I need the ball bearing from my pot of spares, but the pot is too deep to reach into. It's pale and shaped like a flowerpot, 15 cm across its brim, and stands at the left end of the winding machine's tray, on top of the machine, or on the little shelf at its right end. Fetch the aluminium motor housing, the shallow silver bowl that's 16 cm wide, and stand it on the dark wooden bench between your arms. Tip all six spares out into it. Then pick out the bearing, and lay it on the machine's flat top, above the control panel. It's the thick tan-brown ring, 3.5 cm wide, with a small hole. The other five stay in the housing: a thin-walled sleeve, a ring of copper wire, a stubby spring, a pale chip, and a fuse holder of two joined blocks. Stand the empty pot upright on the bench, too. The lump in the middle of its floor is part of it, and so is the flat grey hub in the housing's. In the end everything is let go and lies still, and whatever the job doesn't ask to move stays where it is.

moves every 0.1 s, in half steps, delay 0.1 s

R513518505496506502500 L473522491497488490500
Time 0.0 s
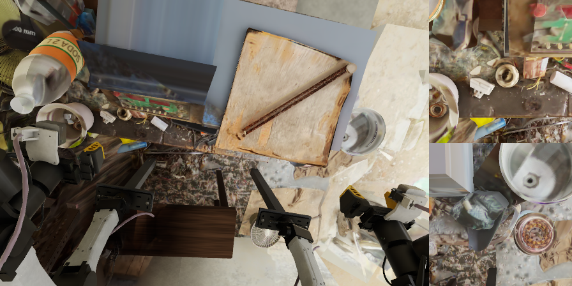C603 R599632191509588547599498483094 L423634222510590543599497483094

R523538510492510503500 L446542483492474483500
R534550517492514503491 L425566475493462465491
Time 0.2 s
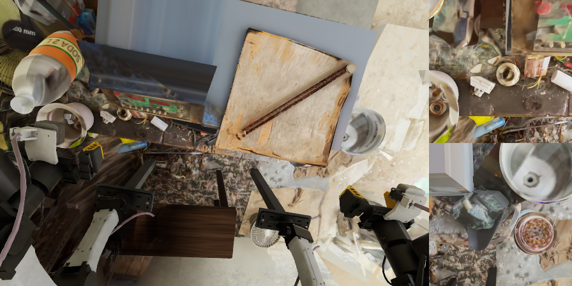C603 R599633192509588546599499483094 L420636221509591542599495488094

R540550518492518503491 L425574475497458450491
R548548521494524503487 L427586469502454436488
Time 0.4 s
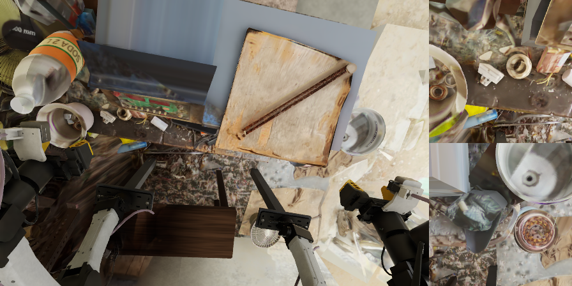C603 R601638194509590544598499481088 L411643219510591540599487503088

R554552523496528502491 L433592470507454429492
R560558522494530503488 L438590466515454426489
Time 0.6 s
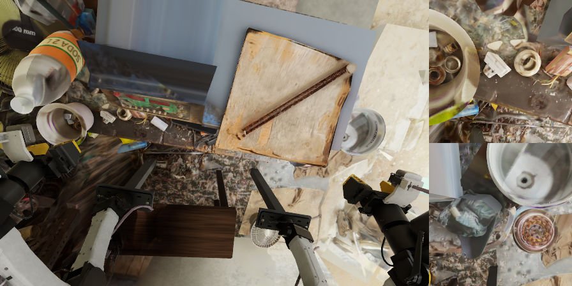C603 R604642196511590542597499477080 L403651215517590540594473521080

R562560518494532505492 L442584463523454425492
R564558518494532505488 L446582461531452427489
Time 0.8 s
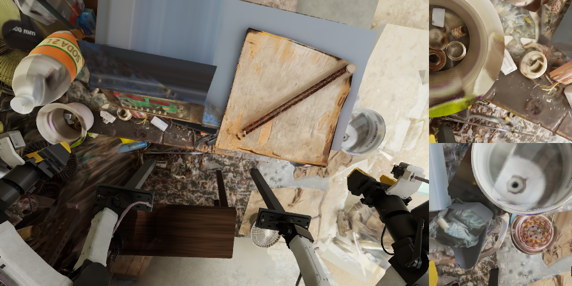C603 R609647198512591540596500471072 L395660211526585545582456536073

R564558516494532503492 L446578461537452430492
R562554516494530503489 L448572459544450435489
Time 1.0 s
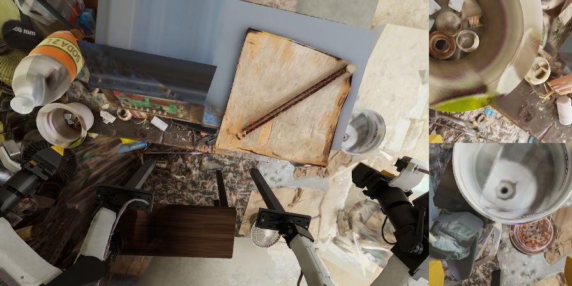C603 R614651200514591538594500465064 L389669205533578553565440547066

R559552512496528502492 L446568457549450441492
R555544509496526502492 L452558458551454451490
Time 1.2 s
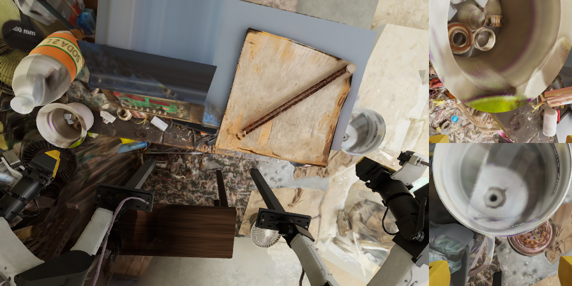C603 R618656202516592536591500459057 L384677200537567564544426552058

R549538505496524502495 L454550462553456463494
R537524508500520500494 L462528478547468483495
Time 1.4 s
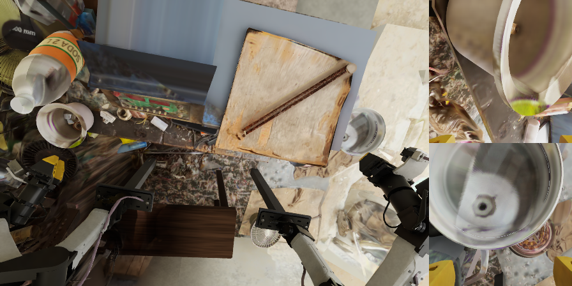C603 R622660203517592534589500455053 L381684195537555575523416550052

R531510511504516498500 L467510489540476496500
R520502504504512498500 L478496500529488505500
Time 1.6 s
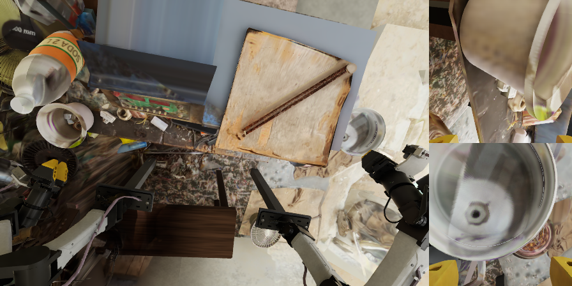C603 R624661205518592534588501452049 L378688192533545583512411543049

R516502498500510498500 L484492506521492506500
R514504497500510498500 L491492507515494505500
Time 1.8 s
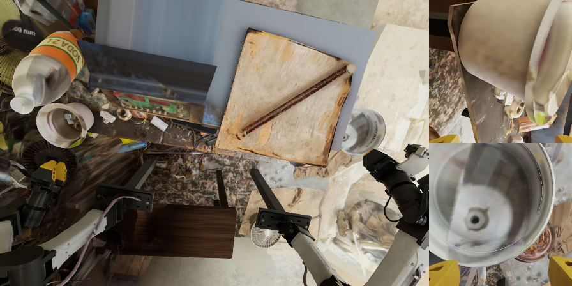C603 R625661205519592535587501451048 L377688192531541586513409539049

R512504497500510500500 L492492505510494503500
R512504499500508500500 L494494503508494501500
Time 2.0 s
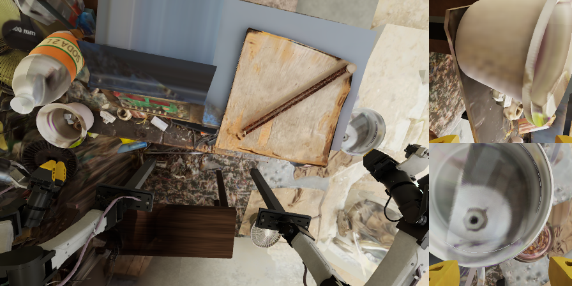C603 R625661205519592535587500451048 L377688192530540587513408537049

R512504499500508500500 L494494503508494501500
R510502499500506500500 L496496502508496501500
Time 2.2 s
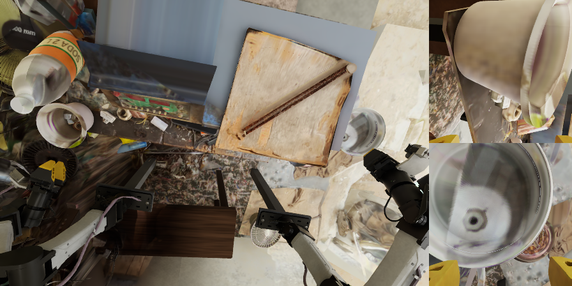C603 R625662205520592534587500450048 L376687193530539587513408537049

R506500499
R504498500
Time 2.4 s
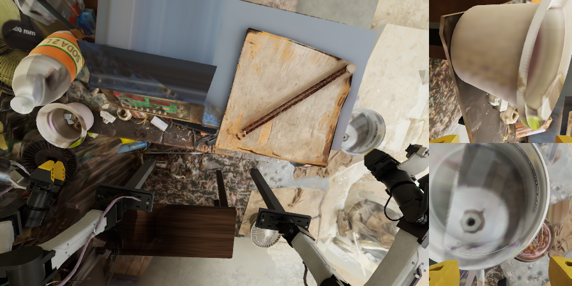C603 R626662205520592534586500448048 L376687193529537588514407535049

hold
hold
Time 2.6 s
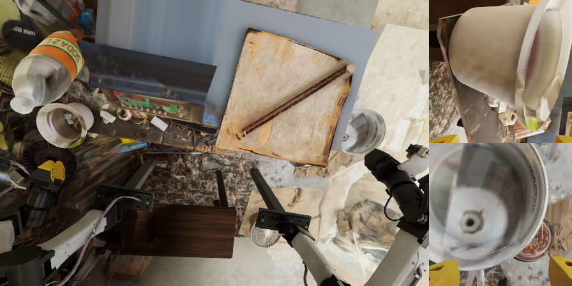C603 R626662205520592534585500448048 L376687193528536589514407534049

hold
hold
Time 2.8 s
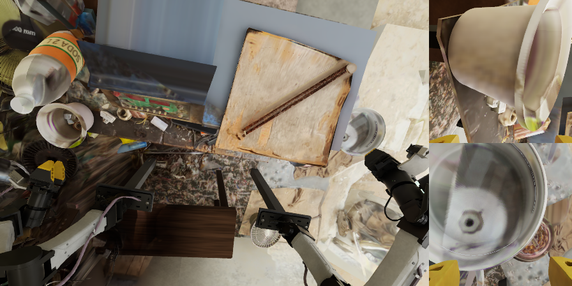C603 R626662205520592534585500448048 L376687193528536589514407534049

R522536496496502502500 L514498519498502500500
R541572492492504505500 L528496537498506500500
R558606492491502507500 L531496551498504498494
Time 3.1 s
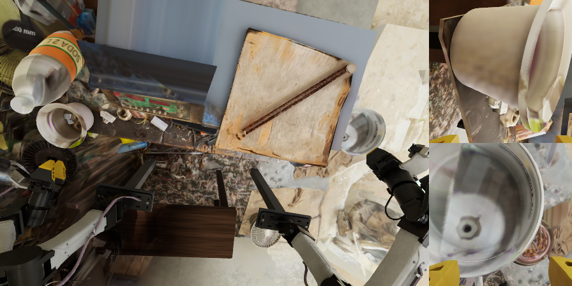C603 R629664205522591534584500446048 L377688194528537589515407534049

R558618500493494507500 L526492556498502496494
R543602512496490502491 L521496554497496490491
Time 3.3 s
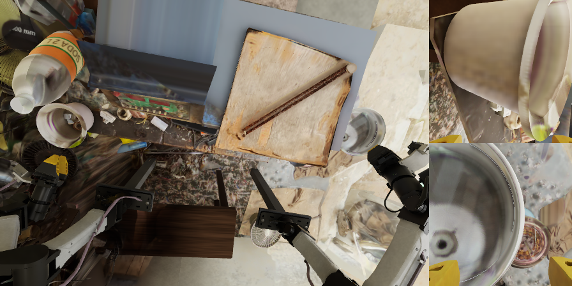C603 R636673205522592531582500443048 L379689198529538588520408533045

R522588518498488504491 L521498552496494484493
R505562528500486502488 L512498543496492480492
